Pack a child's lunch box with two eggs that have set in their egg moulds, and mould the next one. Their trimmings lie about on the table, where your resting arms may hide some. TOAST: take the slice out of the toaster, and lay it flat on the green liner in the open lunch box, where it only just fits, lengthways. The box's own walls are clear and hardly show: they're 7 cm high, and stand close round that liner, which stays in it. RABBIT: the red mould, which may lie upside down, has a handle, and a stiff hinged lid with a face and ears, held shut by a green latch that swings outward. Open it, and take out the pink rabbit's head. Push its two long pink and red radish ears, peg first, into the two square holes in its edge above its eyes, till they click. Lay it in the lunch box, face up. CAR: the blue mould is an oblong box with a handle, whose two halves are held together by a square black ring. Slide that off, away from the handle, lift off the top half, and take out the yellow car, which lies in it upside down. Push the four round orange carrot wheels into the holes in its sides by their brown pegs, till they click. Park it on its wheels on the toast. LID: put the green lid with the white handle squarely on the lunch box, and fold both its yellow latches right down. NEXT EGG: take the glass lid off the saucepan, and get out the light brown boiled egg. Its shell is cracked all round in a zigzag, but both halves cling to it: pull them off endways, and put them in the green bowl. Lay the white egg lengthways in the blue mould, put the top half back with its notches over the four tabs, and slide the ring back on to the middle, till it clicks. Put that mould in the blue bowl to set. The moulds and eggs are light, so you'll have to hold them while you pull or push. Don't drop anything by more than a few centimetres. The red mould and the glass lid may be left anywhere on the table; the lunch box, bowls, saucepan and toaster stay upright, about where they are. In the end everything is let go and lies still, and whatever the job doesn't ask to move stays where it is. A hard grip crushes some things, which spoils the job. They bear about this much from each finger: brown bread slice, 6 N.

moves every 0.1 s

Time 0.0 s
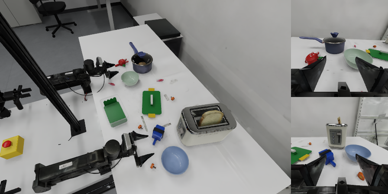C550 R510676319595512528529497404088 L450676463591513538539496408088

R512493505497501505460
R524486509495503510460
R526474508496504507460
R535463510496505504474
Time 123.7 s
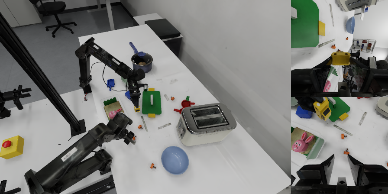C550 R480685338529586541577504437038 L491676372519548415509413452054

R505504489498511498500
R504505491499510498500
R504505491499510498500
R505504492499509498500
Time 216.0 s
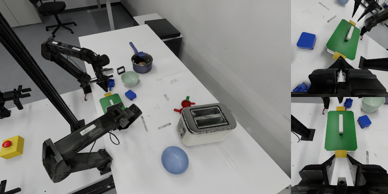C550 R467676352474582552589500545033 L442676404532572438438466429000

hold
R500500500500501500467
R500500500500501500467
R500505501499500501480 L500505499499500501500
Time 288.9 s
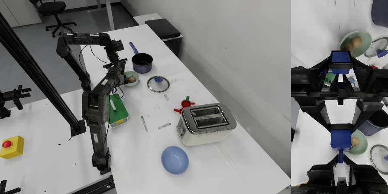C550 R462678429496578562595484527012 L458675445524594475595483525061

L504500489
L504500489
L503500492
L503500493
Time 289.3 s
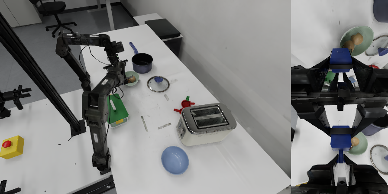C550 R462678429496578562595484527012 L459675441524594475595482525061

L503500493
L503500492
L503500494
L502500497
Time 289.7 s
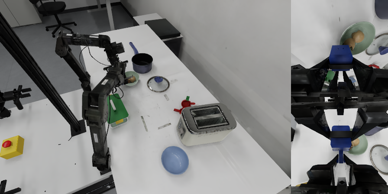C550 R462678428496578562595484527012 L459675439524594476595482526061

L502500499
L502500499
L502500499
hold
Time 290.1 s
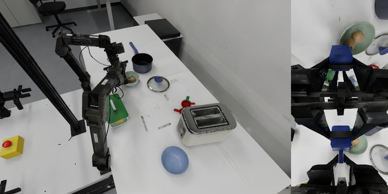C550 R462678428496578562595484527012 L460675439524594476595482526061

hold
hold
L500500499500500499515
L500500499500500499515
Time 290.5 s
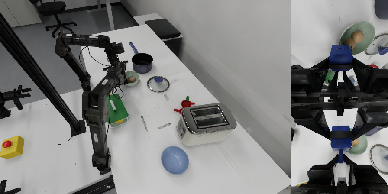C550 R462678428495578562595484527012 L460675439525594476595481526068

L497489502500500500513
R502500500 L492480506
R502501499 L490474508
R502501499 L488474508
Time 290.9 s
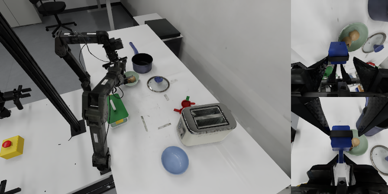C550 R462677429495578563595484527012 L459667440526593476594480527075

R509498486496506502490 L490484505
R515495472494513504490 L493495502
R515495473494513503490 L495501500
R516497472495512502490 L496501501
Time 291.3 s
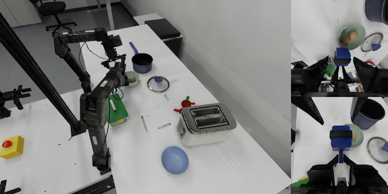C550 R465675421499580560598489517012 L458664441526593476594480527075

R517500468494512503490 L496501501
R520498462494513503490 L496501501
R516498474496509502490 L497501501
R514499474496508502490
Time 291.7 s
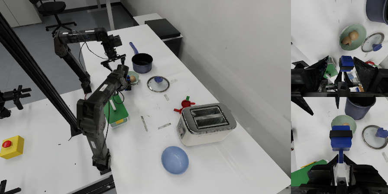C550 R471673411503583556600492506012 L457665441525594476595481526075

R515500469495508502490
R518499462495510502490
R513500473496507501490
R513501473496507502490
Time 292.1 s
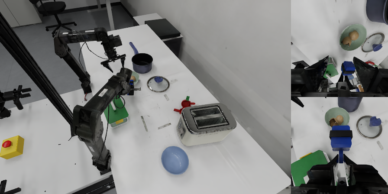C550 R476672400506585552600495497012 L457665441525594476595481526075

R515501469496507502490
R519499462495509502490
R512500473496506502490
R511501473496506502490
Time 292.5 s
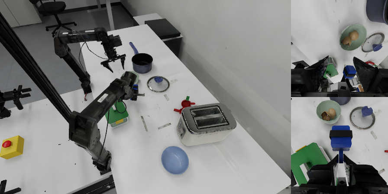C550 R482671390509587548599497487012 L457665441525594476595481526075

R513501468496506502490
R516500462496507502490
R511501473497505502490
R510502473496504502490
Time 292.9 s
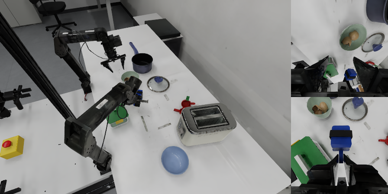C550 R488671379511589544598498479012 L457665441525594476595481526075

R512501469496505503490
R516500462496507503490
R509501473497504502490
R508502473497503502490
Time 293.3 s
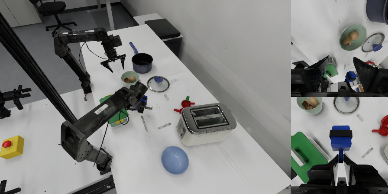C550 R493670369512590541596500471012 L457665441525594476595481526075

R511502469496504503490
R515501462495507503490
R508501473496504502490
R507500474497503502490
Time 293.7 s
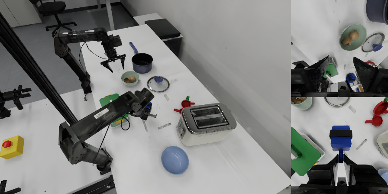C550 R499670357513592536593501464012 L457665441525594476595481526075

R511500469497504503490
R514500462496506503490
R508500474497504502490
R507499475498503502490
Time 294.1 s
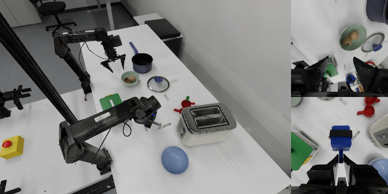C550 R504670346514594532590501457012 L457665441525594476595481526075

R510499470498505503490
R514500463497507503490
R507501475497503503490
R507500477498503503490
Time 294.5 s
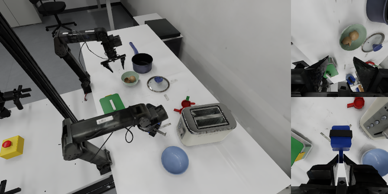C550 R509670336515595528586501450012 L457665441525594476595481526075

R509500472497505504490
R513500464496507504490
R507501474497504503490
R506501474497504503490
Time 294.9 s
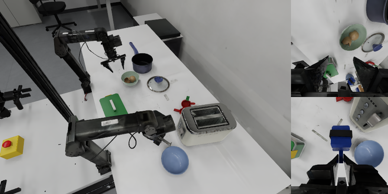C550 R515670325515596524582502443012 L457665441525594476595481526075

R509501470497506504490
R512502464496508504490
R506502475497505504490
R506502475497506504490
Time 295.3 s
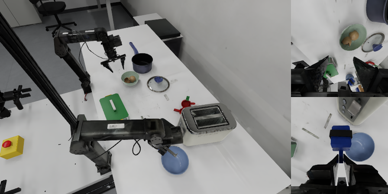C550 R520670314514597519576502435012 L457665441525594476595481526075

R508502473496507505490
R509503470496509505490
R506503475496507504490
R503503480497507504490
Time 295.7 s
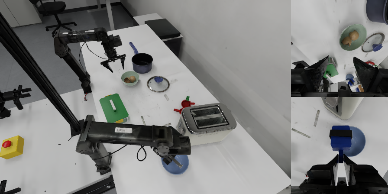C550 R525671304513598514569501428012 L457665441525594476595481526075

R501503484497506504490
R500503486497506504490
R499502489498505504490
R499502491498505504490
